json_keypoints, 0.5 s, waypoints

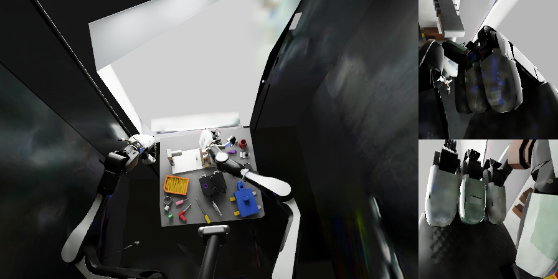R 605 -32 38, 7 -9 -99, -77 -64 1, 18, tips 48 89 68, 52 49 75, 23 78 2, 36 76 -13, 48 75 -28. L 459 252 207, -16 -62 -76, 98 -1 -20, 0, tips 30 -87 60, 33 -66 65, 9 -85 -1, 27 -83 -16, 40 -82 -29. Camera 74 8 1189, 43 0 -90, -4 -100 -2
{"right": {"points": [597.2, -20.9, 157.3, 619.5, -20.1, 37.9, 590.6, -44.3, 38.3], "thumb": [47.6, 89.1, 67.7], "index": [52.4, 48.6, 74.6], "middle": [22.7, 77.7, 1.6], "ring": [36.1, 75.7, -13.4], "little": [48.4, 74.8, -28.4]}, "left": {"points": [478.7, 327.1, 298.9, 468.8, 252.0, 205.3, 449.2, 252.2, 209.3], "thumb": [29.6, -87.4, 60.2], "index": [32.9, -65.9, 65.0], "middle": [9.4, -85.1, -1.2], "ring": [26.6, -82.7, -16.3], "little": [39.6, -81.6, -28.6]}}

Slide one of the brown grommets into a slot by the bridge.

{"right": {"points": [539.8, -32.2, 181.7, 575.2, -52.6, 68.4, 560.1, -65.7, 67.8]}, "left": {"points": [491.7, 274.9, 316.9, 490.6, 196.9, 220.8, 435.6, 192.1, 244.2], "thumb": [30.1, -97.9, 63.5], "index": [34.2, -57.0, 68.8]}}
